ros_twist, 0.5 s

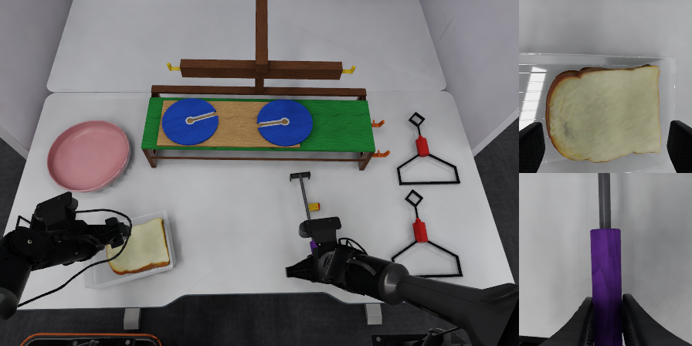R 188 -140 51, 23 3 -97, 12 -99 0, 18. L 230 301 130, 37 -20 -90, 24 -92 31, 80. Camera 13 6 849, 45 -2 -89, -1 -100 2

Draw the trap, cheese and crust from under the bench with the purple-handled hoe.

right_twist: {linear: {x: 0.008, y: 0.004, z: -0.027}, angular: {x: 0.00, y: 0.01, z: 0.03}}
right_gripper: {position: 0.000}
left_twist: {linear: {x: 0.000, y: 0.000, z: 0.000}, angular: {x: 0.00, y: 0.00, z: 0.00}}
left_gripper: {position: 0.080}
